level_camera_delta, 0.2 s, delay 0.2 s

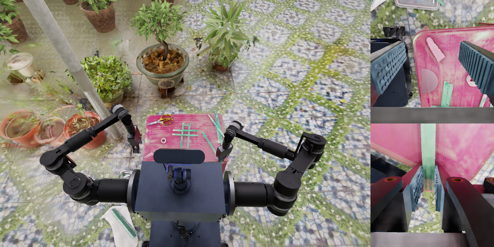R 222 1300 540, 1 100 0, 89 -1 46, 14. L -328 1173 578, -1 100 0, 2 0 100, 64. Camera 1317, -2 84 55, 100 2 0

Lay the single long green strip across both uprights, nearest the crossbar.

R505499490500500500497 L500500500500500500502
